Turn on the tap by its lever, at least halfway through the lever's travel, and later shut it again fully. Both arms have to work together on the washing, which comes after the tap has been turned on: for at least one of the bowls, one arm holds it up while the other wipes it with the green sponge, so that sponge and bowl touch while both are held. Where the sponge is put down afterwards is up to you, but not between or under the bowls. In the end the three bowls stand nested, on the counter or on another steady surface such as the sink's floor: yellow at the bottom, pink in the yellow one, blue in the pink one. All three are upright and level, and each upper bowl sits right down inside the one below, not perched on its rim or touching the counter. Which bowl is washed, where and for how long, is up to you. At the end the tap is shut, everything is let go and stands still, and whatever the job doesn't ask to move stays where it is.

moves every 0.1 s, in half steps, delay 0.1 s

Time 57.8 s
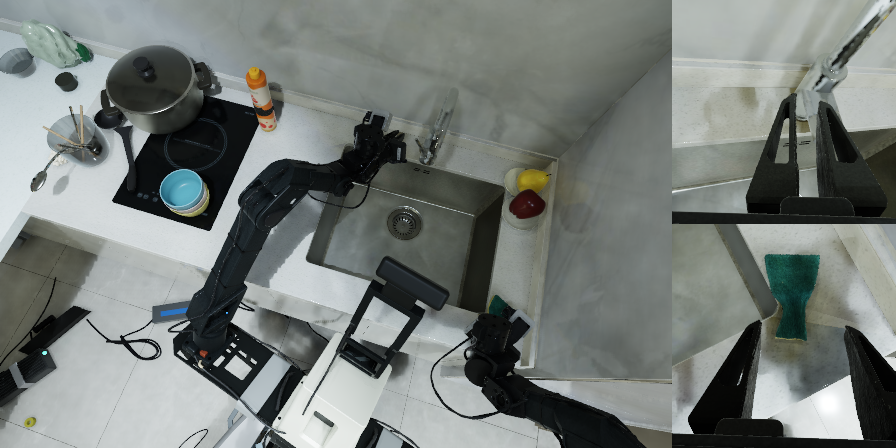C569 R593727276551571549569501428049 L540707394557534575582471451021

L500500500500500500519
L500500500500500500507
hold
hold
hold
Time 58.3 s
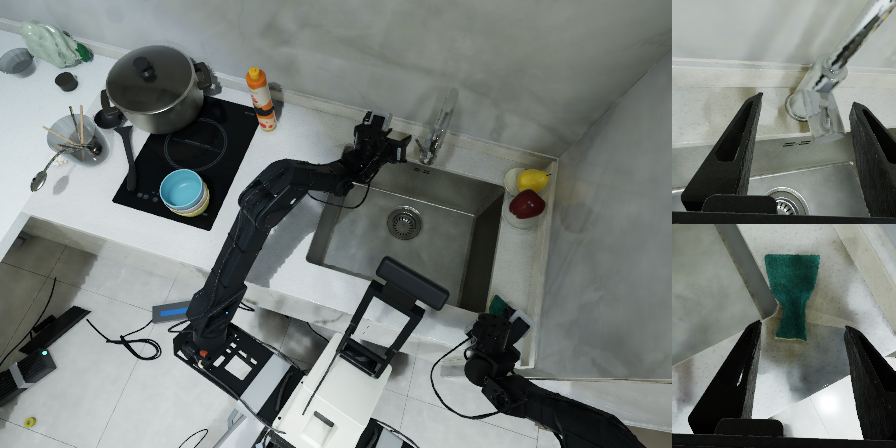C569 R593727276551571549569501428049 L540707394557534575582471451050

hold
hold
hold
hold
hold
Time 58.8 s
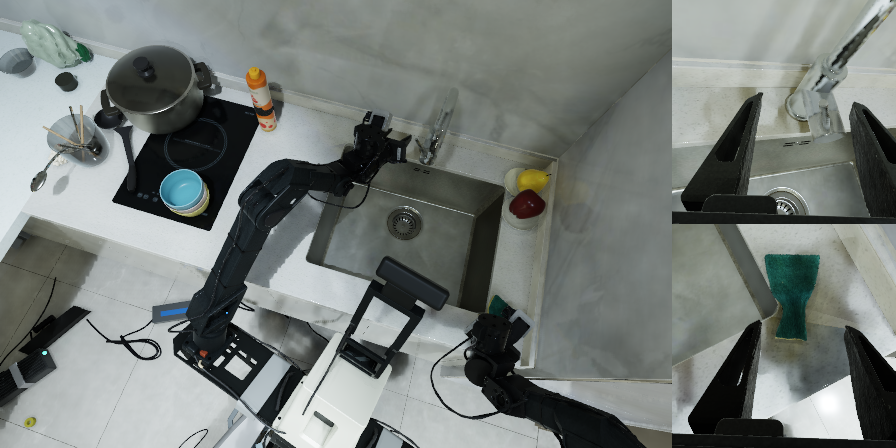C569 R593727276551571549569501428049 L540707394557534575582471451050

hold
hold
hold
hold
hold
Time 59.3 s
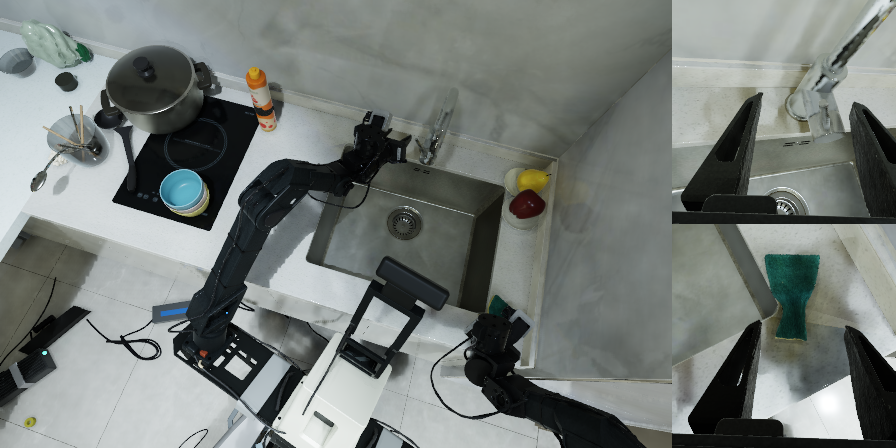C569 R593727276551571549569501428049 L540707394557534575582471451050

done
